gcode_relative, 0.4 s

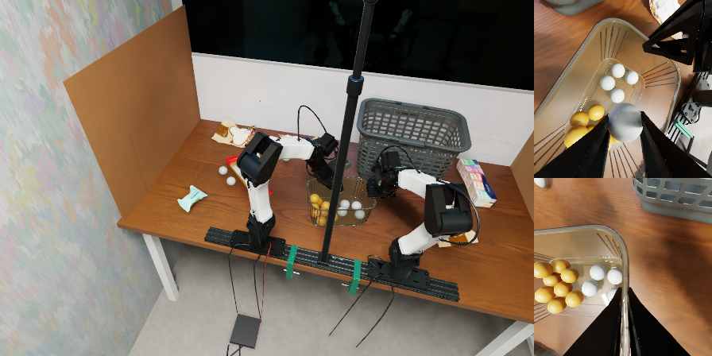R 282 -136 122, 47 25 -85, 27 -95 -13, 7. L 245 -2 152, 13 -57 -81, -71 -62 33, 33. Camera -691 41 1022, 71 18 -68, 25 -97 0

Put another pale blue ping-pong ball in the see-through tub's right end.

T1 G91 G1 X0.0 Y0.0 Z0.0 A0.0 B0.0 C0.0 S0.0
T2 G91 G1 X6.8 Y-23.4 Z-45.1 A-1.6 B-0.7 C-1.8 S26.4
